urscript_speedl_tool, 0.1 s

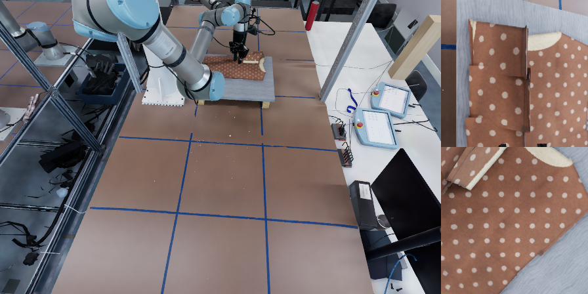R 95 788 1157, -4 99 -14, 65 -8 -76, 36. L 132 817 1335, -3 91 -41, -7 -41 -91, 36. Camera 1002, 0 82 57, 100 0 0

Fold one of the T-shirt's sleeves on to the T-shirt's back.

speedl(in_tool([0.005, 0.012, 0.026, 0.02, 0.04, -0.97]), a=5) # right
rq_move(147) # right
speedl(in_tool([0.000, 0.000, 0.000, 0.00, 0.00, 0.00]), a=5) # left
rq_move(149) # left
